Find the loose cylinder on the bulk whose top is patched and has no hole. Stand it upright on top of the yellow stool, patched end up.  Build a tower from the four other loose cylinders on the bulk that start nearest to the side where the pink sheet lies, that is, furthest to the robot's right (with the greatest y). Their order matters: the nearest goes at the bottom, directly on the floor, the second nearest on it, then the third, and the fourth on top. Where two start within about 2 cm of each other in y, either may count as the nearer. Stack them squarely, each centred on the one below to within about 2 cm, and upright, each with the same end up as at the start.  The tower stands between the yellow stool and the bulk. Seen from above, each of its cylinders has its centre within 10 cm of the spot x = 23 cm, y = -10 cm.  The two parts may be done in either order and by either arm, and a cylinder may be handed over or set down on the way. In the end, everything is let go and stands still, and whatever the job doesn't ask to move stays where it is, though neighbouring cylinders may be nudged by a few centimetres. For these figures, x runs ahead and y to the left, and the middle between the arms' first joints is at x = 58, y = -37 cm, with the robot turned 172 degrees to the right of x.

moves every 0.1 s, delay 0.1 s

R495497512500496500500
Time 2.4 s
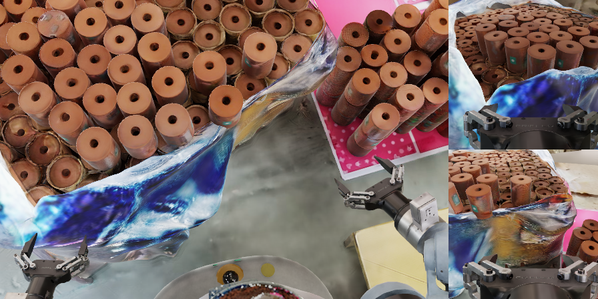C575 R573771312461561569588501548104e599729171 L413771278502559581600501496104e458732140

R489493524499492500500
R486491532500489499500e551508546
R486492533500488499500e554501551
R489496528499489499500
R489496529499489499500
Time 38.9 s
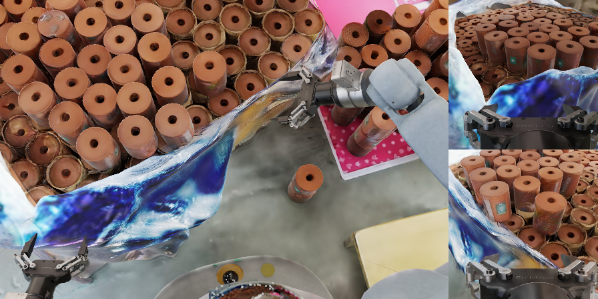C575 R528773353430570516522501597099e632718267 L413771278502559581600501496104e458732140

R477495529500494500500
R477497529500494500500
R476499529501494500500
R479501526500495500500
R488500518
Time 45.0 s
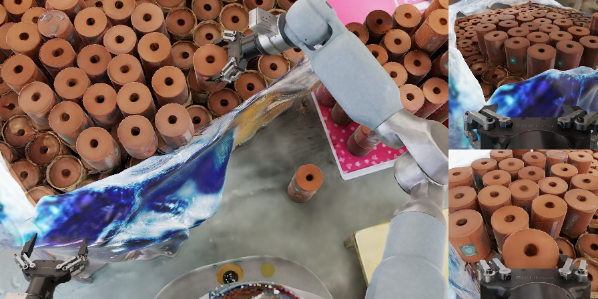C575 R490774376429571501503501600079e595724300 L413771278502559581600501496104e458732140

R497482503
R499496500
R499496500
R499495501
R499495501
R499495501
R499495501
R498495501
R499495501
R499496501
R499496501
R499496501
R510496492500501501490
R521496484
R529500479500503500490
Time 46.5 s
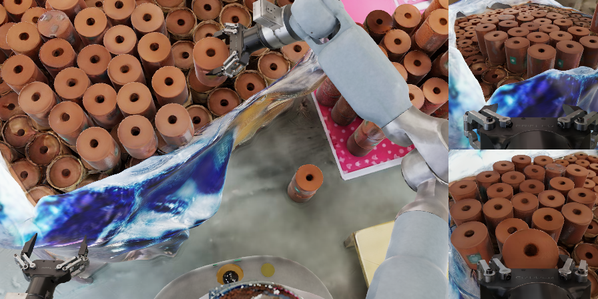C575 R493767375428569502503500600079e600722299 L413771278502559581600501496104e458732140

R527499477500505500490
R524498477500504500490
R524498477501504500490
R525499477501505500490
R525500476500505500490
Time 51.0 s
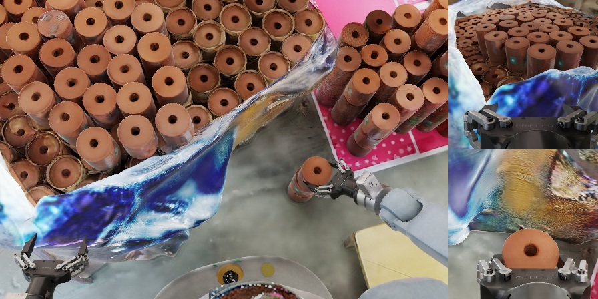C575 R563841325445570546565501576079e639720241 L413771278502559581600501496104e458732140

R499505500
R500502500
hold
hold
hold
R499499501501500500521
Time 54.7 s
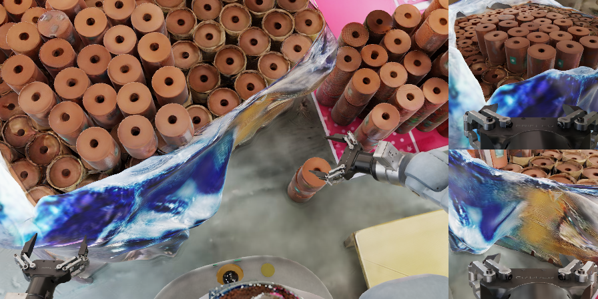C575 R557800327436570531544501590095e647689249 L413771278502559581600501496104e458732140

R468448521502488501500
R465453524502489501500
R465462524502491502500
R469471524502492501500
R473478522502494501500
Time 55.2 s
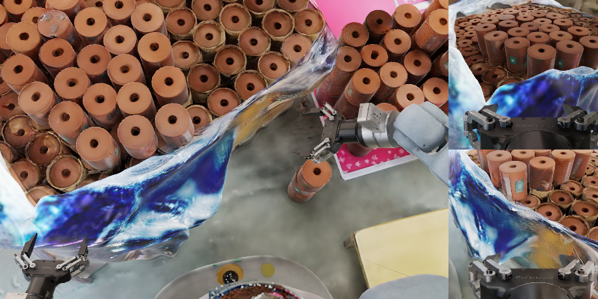C575 R541779334431570517525501597095e644698252 L413771278502559581600501496104e458732140

R472480522502494502500
R471485520501493501500
R471487521501494500500
R471489522501494500500
R470491522500493501500
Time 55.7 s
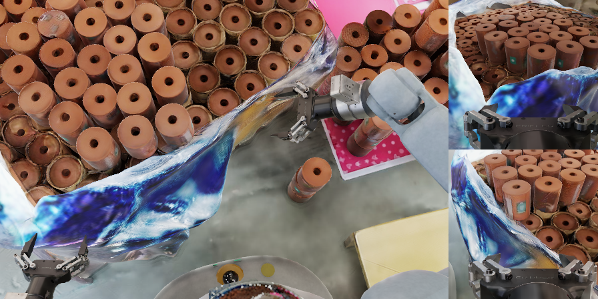C575 R526772343429570509513500599095e635716264 L413771278502559581600501496104e458732140

R470493521500493501500
R471496522501494500500
R470498521500494500500
R470499520500493500500
R471500522500493501500
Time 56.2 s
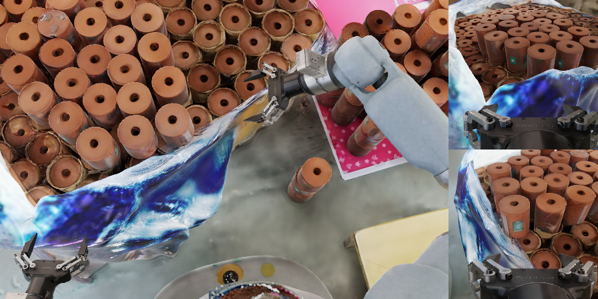C575 R510771351428570499500501600095e620723280 L413771278502559581600501496104e458732140

R471501522500494501500
R472502521500494500500
R471502520500493500500
R471502522500494500500
R474502520500495500500
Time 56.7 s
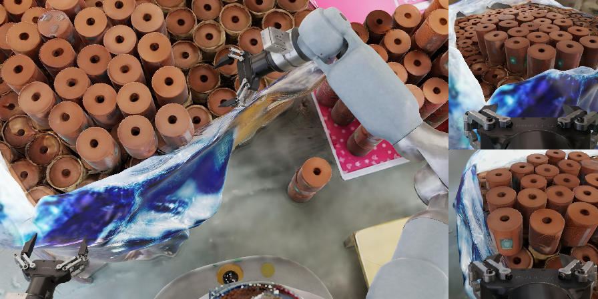C575 R494772360429569490486501599095e603725295 L413771278502559581600501496104e458732140

R485501514500497500500
R488501512500498499500
R487502511500497499500e485489514
R485499509e486488514
R491501510501499500500
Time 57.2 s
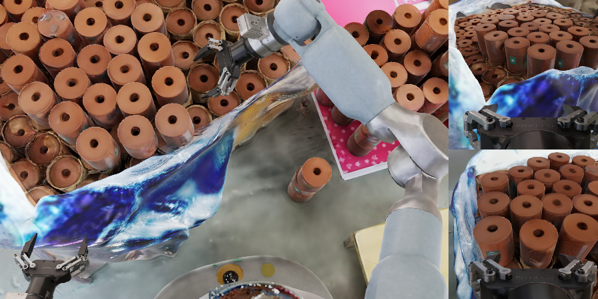C575 R484773365430569485480501598095e591722303 L413771278502559581600501496104e458732140

R493500508
R493500506500499500500
R495499506
R495499505500499500500
R495500504e496490507
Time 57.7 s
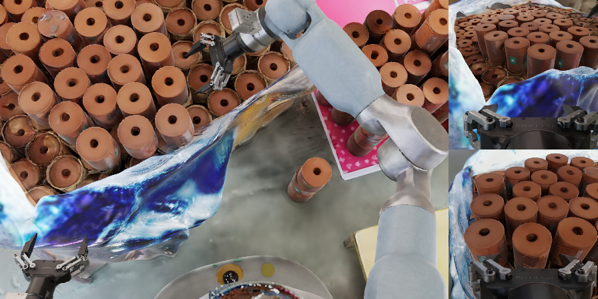C575 R480773368430569484478501598095e586720306 L413771278502559581600501496104e458732140

R495499504500499500500e496489507
R498500505
R498499504
R499499501
R500498501
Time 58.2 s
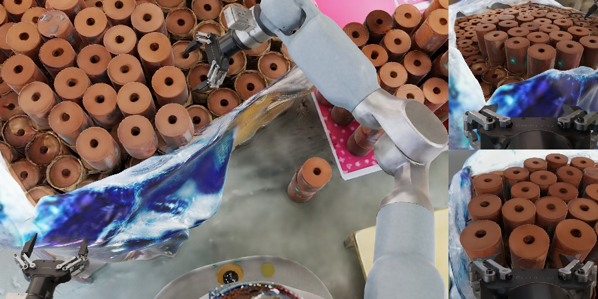C575 R479774369430569483478501597095e584718308 L413771278502559581600501496104e458732140

R500498501
R500498501
R500498501
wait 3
R490510498
R481519496
R484518494
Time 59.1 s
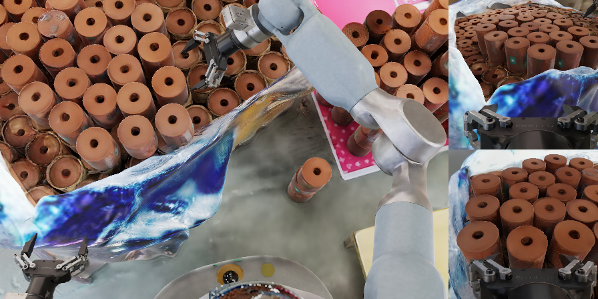C575 R476775369430569484477500597095e583718308 L413771278502559581600501496104e458732140

R489516495
R489515498
R487515495
R490513497
R493511498
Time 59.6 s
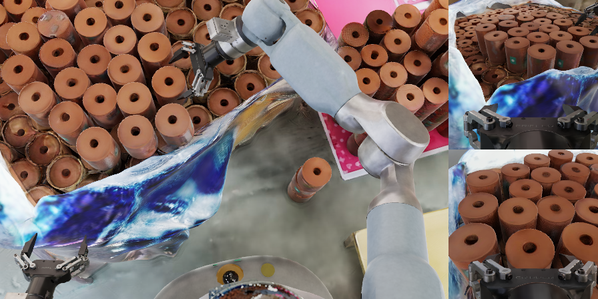C575 R469782367430569483477500597095e577721308 L413771278502559581600501496104e458732140

R494510498
R495508498
R495507498
R496507498
R496507498
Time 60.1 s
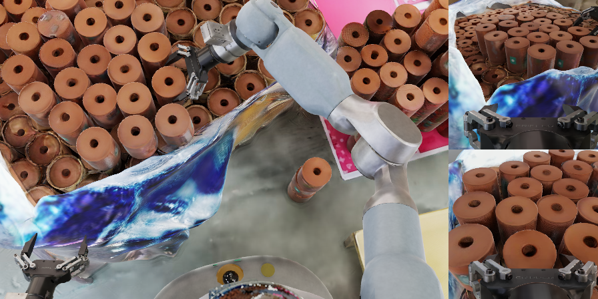C575 R466785366430569483477500597095e575722308 L413771278502559581600501496104e458732140

R496507498
R497505498
R499504498e501497502
R500503499e501496502
R502502501
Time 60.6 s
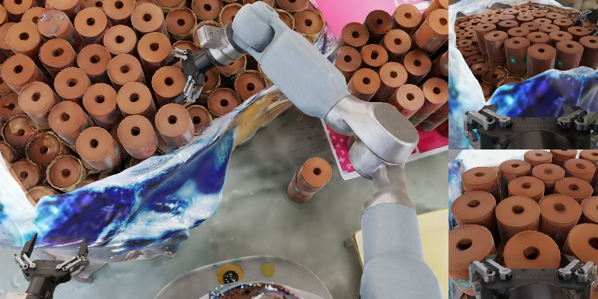C575 R464787365430569483477501597095e574722308 L413771278502559581600501496104e458732140

R501500502
hold
hold
hold
hold
R500500500501500500460
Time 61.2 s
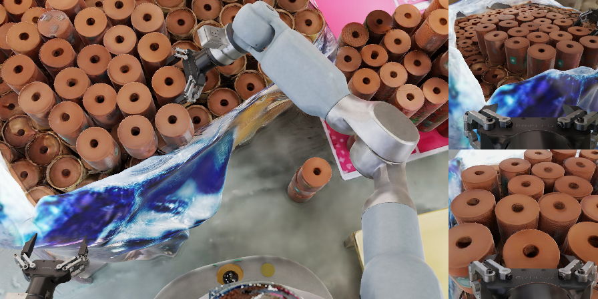C575 R465787366430569483477501597095e574722309 L413771278502559581600501496104e458732140

R500500500501500500460
R500500499500499500460
R500501499500499500460
R500501499500500500460
R500501499500500500460
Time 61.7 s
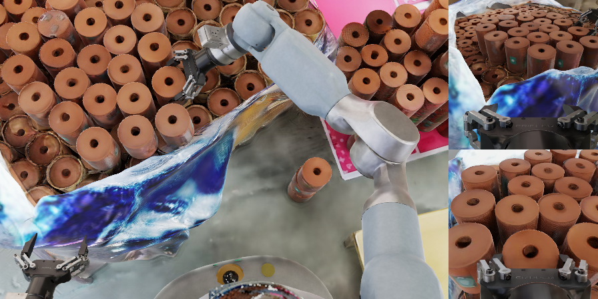C575 R465787366430569483477500597079e574721309 L413771278502559581600501496104e458732140

R500482499
R500464499
R498445501
R495436502
R495438501
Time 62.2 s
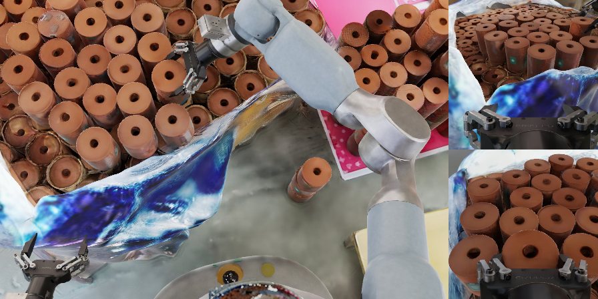C575 R466774366431570483477501597079e578718310 L413771278502559581600501496104e458732140

R496442501
R497464500
R497484500
R499497499
R499498499
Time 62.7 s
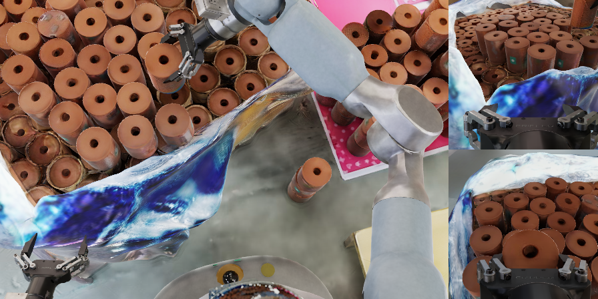C575 R465757366430570483477500597079e580711312 L413771278502559581600501496104e458732140

R499498499
R499498499
R499498499
R499497499
R499498500
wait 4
R513499494500501500490
R526499487
R533500485500503500490
R530499483500504500490
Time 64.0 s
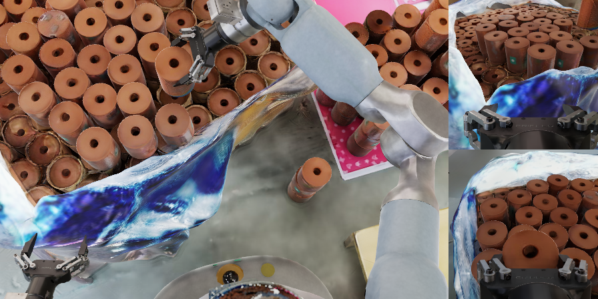C575 R473757363430570485479500598079e588712309 L413771278502559581600501496104e458732140

R529499481500504500490
R530499482500504500490
R530499482501505500490
R530499482501505500490e536495476
R530499481500504500490e535493476
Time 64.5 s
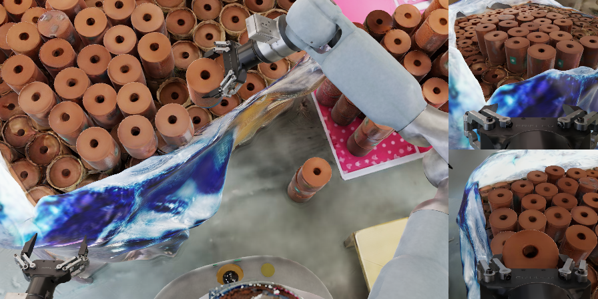C575 R489757356429570492489500599079e607714299 L413771278502559581600501496104e458732140

R531501482500504500490
R530501482500504500490
R530500482500504500490
R530499483500505500490
R531500483501505500490
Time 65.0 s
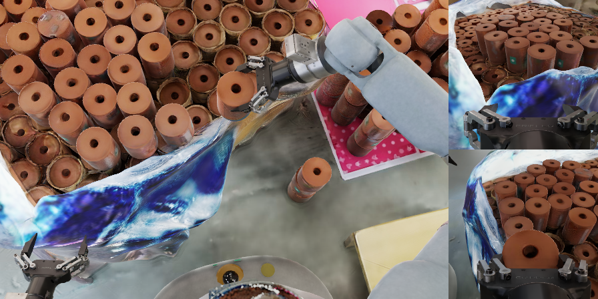C575 R506757349428569498498501600079e624710286 L413771278502559581600501496104e458732140

R531501482501504500490
R531503482500504499490
R531503483500505499490
R530504483500505500490
R531507483500504500490
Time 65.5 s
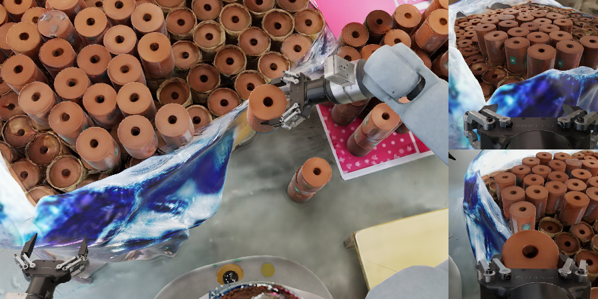C575 R523757342428569505507500600079e637702270 L413771278502559581600501496104e458732140

R530509483500504499490
R530512484500505499490
R529514483500505500490
R530517482499505500490
R528521483499505499490
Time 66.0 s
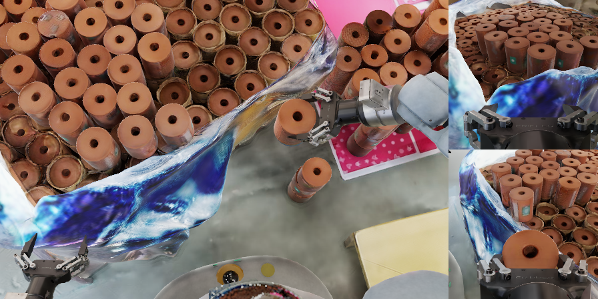C575 R539762335428569512517500599079e645687256 L413771278502559581600501496104e458732140

R526524484499505499490
R525524484499504500490
R523527485499504499490
R522531488499505499490
R521531488499505500490
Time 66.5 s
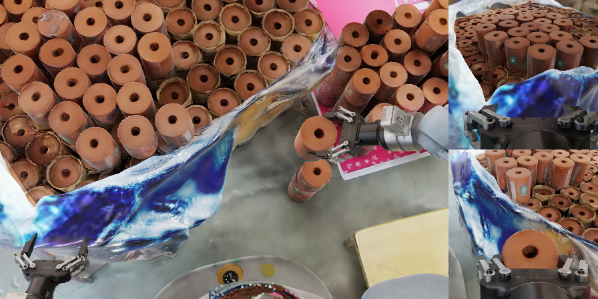C575 R551773329430569518525500597079e647675250 L413771278502559581600501496104e458732140

R519533490499506499490
R516535492499506499490
R512535491499505500490
R510537492499505500490
R509538494499505500490
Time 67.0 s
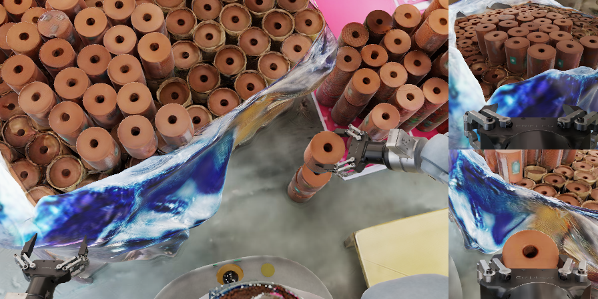C575 R559789326432569525535500594079e647676251 L413771278502559581600501496104e458732140

R507537495499505500490
R505536496500504499490
R503533496500503499490
R502528497
R503523498499502500490
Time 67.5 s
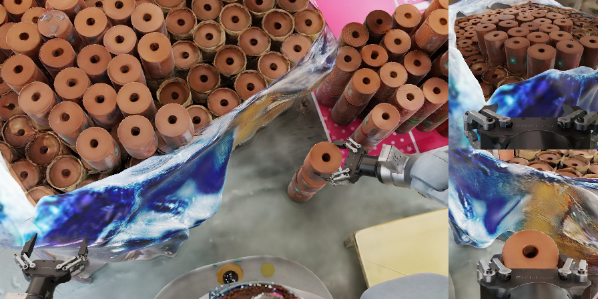C575 R561806325435569530542500591079e646686253 L413771278502559581600501496104e458732140

R503515499
R501512498
R500511498
R500511498
R501510498e499510496
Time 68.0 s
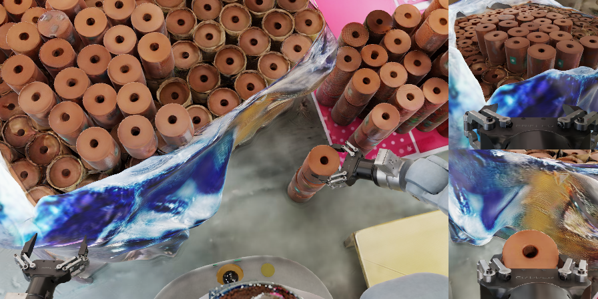C575 R561813325435570531543501590079e645692254 L413771278502559581600501496104e458732140

R501508498e499509496
R501507498
R501507499
R500506499
R500505499
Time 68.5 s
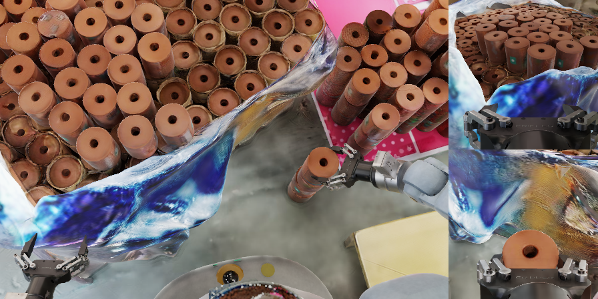C575 R562817325435570531544501590079e645695254 L413771278502559581600501496104e458732140

R500503498
R500502498
R500501498
R500501498
R500501498
R500501498
R500501498
R500501498
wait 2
R500500499500500500521
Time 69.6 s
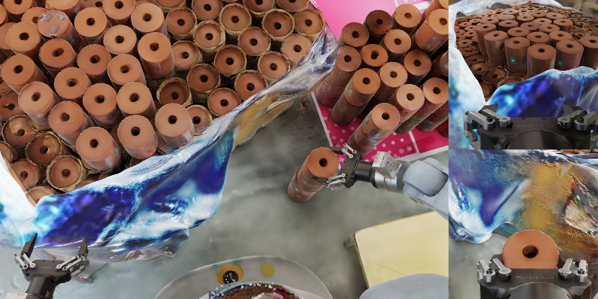C575 R562818325435570531543500590079e645696254 L413771278502559581600501496104e458732140

R500500499500500500521
R500501499500500500519
R501501499500500500507
R501502499
R502502499
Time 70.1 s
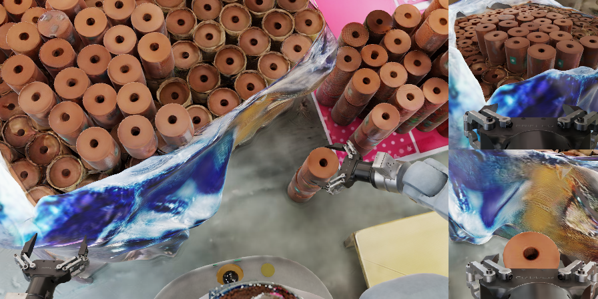C575 R561817325434569531543500590099e645695254 L413771278502559581600501496104e458732140

R502502499
R502502499
R508485496
R514468493
R516456493
R513453491
R506473494
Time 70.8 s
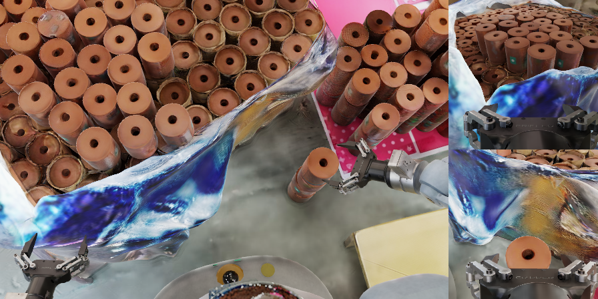C575 R567804323435569531544500590099e647682252 L413771278502559581600501496104e458732140

R500493497
R497500498
hold
hold
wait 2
L499496514499498500488
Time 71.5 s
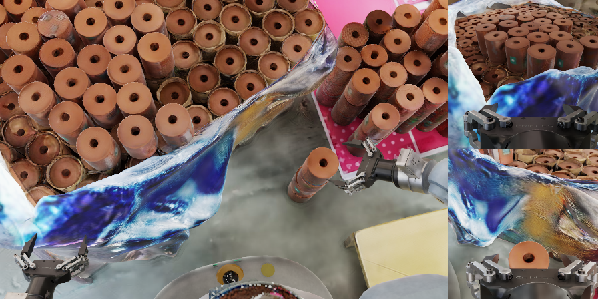C575 R568800322435569531543500590099e647675251 L413771278502559581600501496104e456732140

L498492527499495500488
L500486537500495501492e424484503
L501487538499495500500e380448499
L503497532495496500500e380449514
L504500534494495500500e400466535
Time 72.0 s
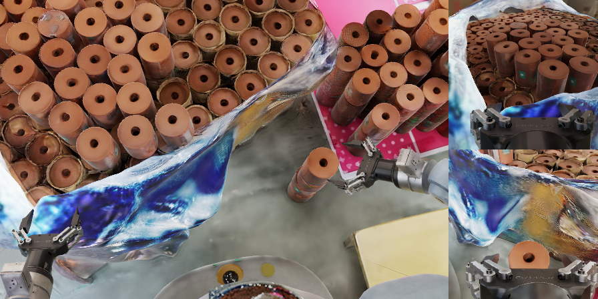C575 R568800322435569531543500590099e647675251 L410765292495559581600501506092e432729144

L503497535495495501500e423483548
L501494535498495501500
L499494535498495501500
L499494537498495500500e462502556
L497493537499494501500
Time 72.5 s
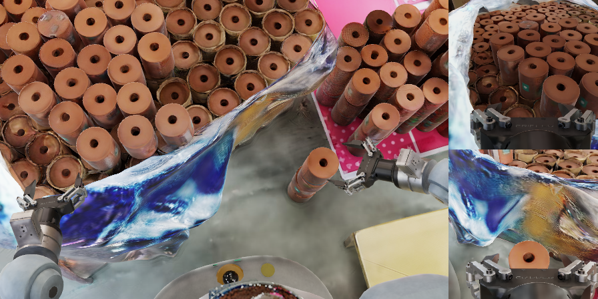C575 R568800322435569531543500590099e647675251 L410764309486565575598501518092e398723165

L497494537499494500500
L499495538499494499500e484509557
L497494537499494500500e488507555
L497495537498494500500
L498497538498494500500
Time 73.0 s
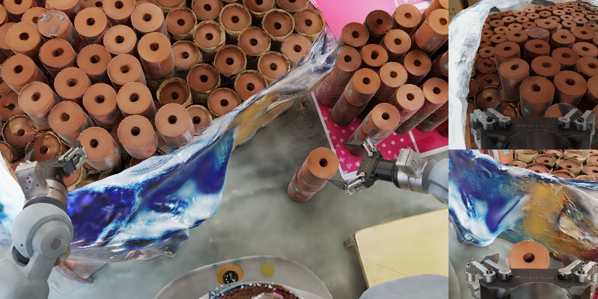C575 R568800322435569531543500590099e647675251 L408762327478568570596501529092e389728193

L498497538499494500500e502508551
L497498537499494499500e504505549
L497499538498493499500
L497500537498493499500
L498501537498494499500e508498544
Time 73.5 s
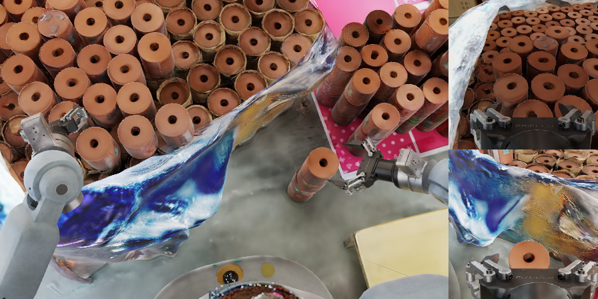C575 R568800322435569531543500590099e647675251 L406762345471570565591501540092e392735218

L496503536498493499500e505491543
L494502536498493500500
L497504536498494499500
L496505536498493499500e511490539
L496505534498493499500e508485538
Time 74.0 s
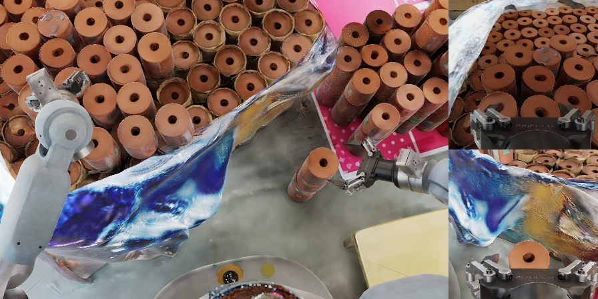C575 R568800322435569531543500590099e647675251 L404763363465573559586500551092e398735239

L494504534498493500500
L495507535497493499500
L496508534497493499500e515483536
L495508534498493499500e513478535
L493507534498493499500
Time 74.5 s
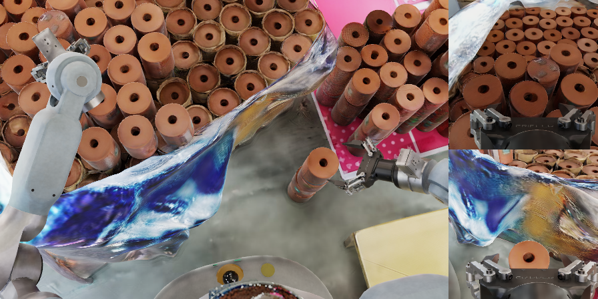C575 R568800322435569531543500590099e647675251 L403766380461576552580500561092e404728258

L495508531498493499500
L496505519499495500500
L496505515499497500500e504482516
L496505516499497499500e503479516
L494502516
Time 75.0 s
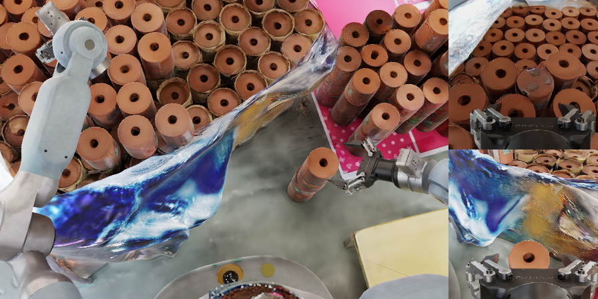C575 R568800322435569531543500590099e647675251 L401770393458578547574500567092e411721270

L497503513499498500500
L498503509
L499502508
L498502506500499500500e501488507
L499502506e501487507
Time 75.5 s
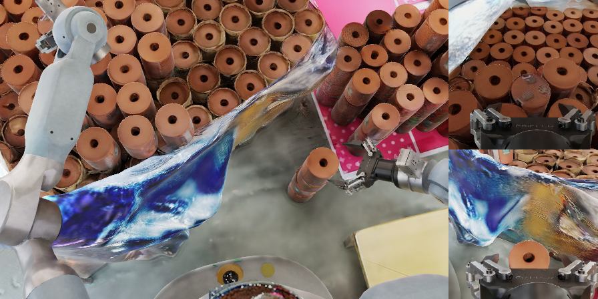C575 R568800322435569531543500590099e647675251 L401771398457579545573500569092e415716276

L496499506
L498501506500498500500
L500501506
L500500504
Le498494502
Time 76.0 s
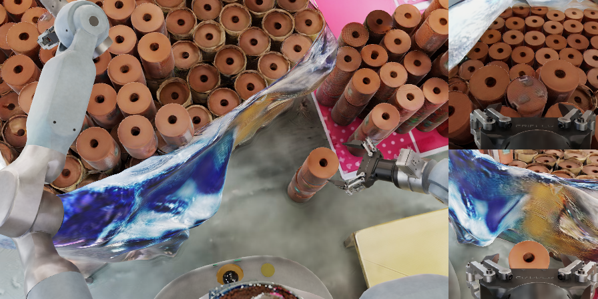C575 R568800322435569531543500590099e647675251 L400772401457579544571500570092e416713279

Le498494501
L498498500
hold
hold
hold
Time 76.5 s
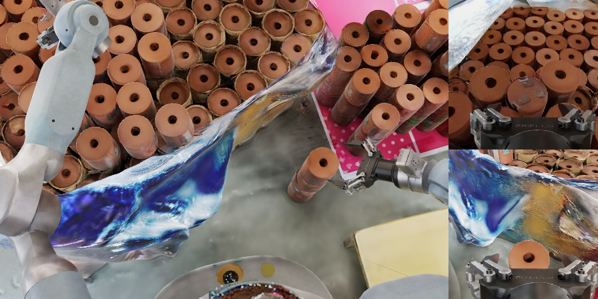C575 R568800322435569531543500590099e647675251 L400772401456578544571500570092e416712279

hold
L494509504
L489516507
L488517505
L491513505
L494510506
L495509505
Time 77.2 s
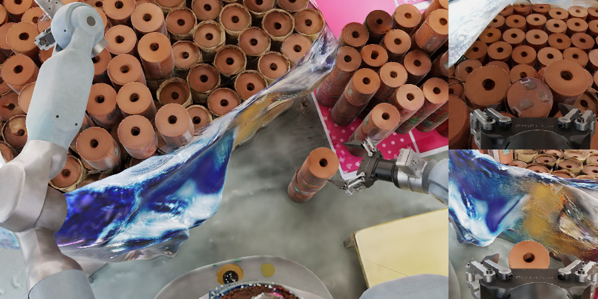C575 R568800322435569531543500590099e647675251 L396778404457578544571500570092e418711281

L495507503
L496506503
L497505503e504492505
L497504503e503492505
L495503503
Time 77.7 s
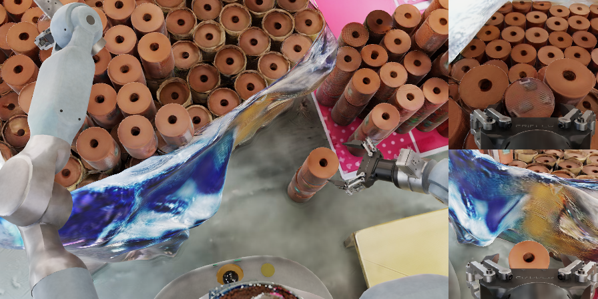C575 R568800322435569531543500590099e647675251 L395782405457579544571500570092e421710283

L495505502
L496503501
L496502499
L497501499
L497501499
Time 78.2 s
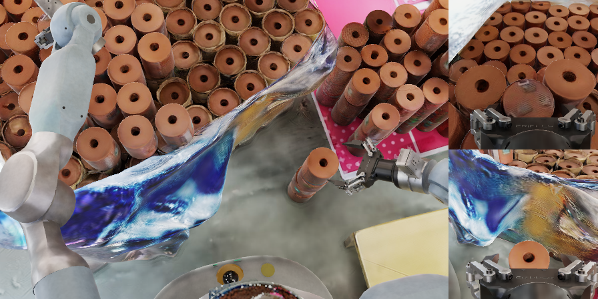C575 R568800322435569531543500590099e647675251 L394783407457578545571499570092e422709284

L497501499
L497501499
L497501499
L497501499
L497501499
L498501499
L498500499
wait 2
L499500499499500500460
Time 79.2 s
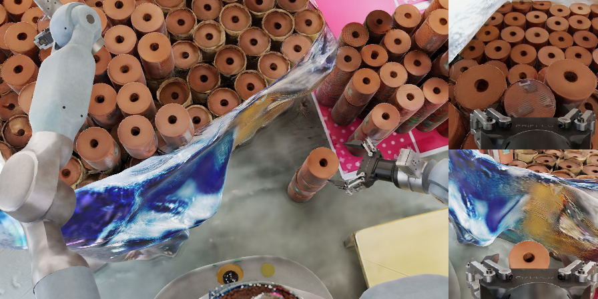C575 R568800322435569531543500590099e647675251 L394783406457578544571500570092e422709284

L499500499499500500460
L500499500500500500460
L501499501501500500460
L501499501500500500460
L501499501500500500460
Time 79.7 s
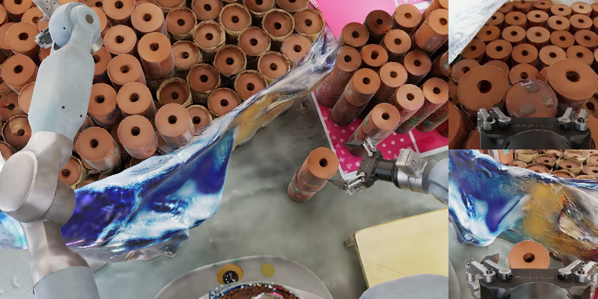C575 R568800322435569531543500590099e647675251 L393783406456579544571500570079e422709284

L501482501
L502464501
L502446505
L503439507
L505440507
